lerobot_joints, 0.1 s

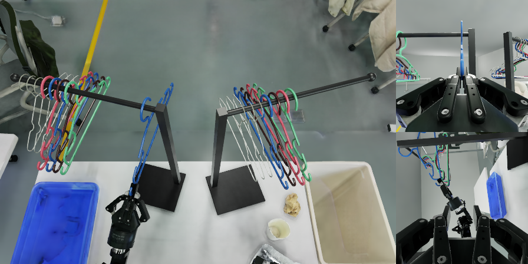R joints -31 -54 74 108 119 -34 -40, 224 -179 344, 49 87 -4, -9 0 -100, 39. L joints 3 9 -62 -105 -15 -27 -15, 404 170 443, 86 -23 45, -25 -97 -2, 6. Camera 159 -25 1223, 48 2 -88, 2 -100 -1
{"right_j1.pos": -31.4, "right_j2.pos": -54.2, "right_j3.pos": 73.9, "right_j4.pos": 108.0, "right_j5.pos": 119.0, "right_j6.pos": -33.8, "right_j7.pos": -40.4, "right_grip.pos": 45, "left_j1.pos": 3.1, "left_j2.pos": 9.0, "left_j3.pos": -62.4, "left_j4.pos": -105.4, "left_j5.pos": -14.6, "left_j6.pos": -26.6, "left_j7.pos": -15.4, "left_grip.pos": 6}

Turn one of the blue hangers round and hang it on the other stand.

{"right_j1.pos": -31.4, "right_j2.pos": -54.2, "right_j3.pos": 73.9, "right_j4.pos": 108.0, "right_j5.pos": 119.0, "right_j6.pos": -33.8, "right_j7.pos": -40.4, "right_grip.pos": 45, "left_j1.pos": 1.2, "left_j2.pos": 8.8, "left_j3.pos": -61.3, "left_j4.pos": -102.6, "left_j5.pos": -14.4, "left_j6.pos": -28.2, "left_j7.pos": -16.4, "left_grip.pos": 0}
